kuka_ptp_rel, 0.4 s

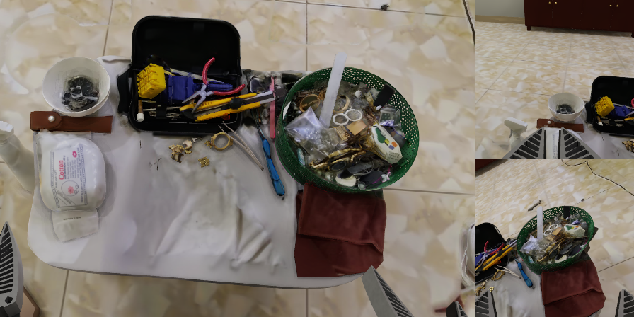R joints -99 11 28 -168 62 -66 -29, 349 -279 236, 78 -2 -63, -32 -87 -37, 119. L joints 95 -1 6 -155 2 46 4, 447 202 242, 90 0 -43, 1 -100 2, 12. Camera 299 -19 849, 35 -10 -93, -8 -99 7

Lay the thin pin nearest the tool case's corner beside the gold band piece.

L: PTP_REL {A1 -10.20, A2 -2.86, A3 5.66, A4 7.35, A5 2.51, A6 7.29, A7 4.60}
L: GRIP(12.3)
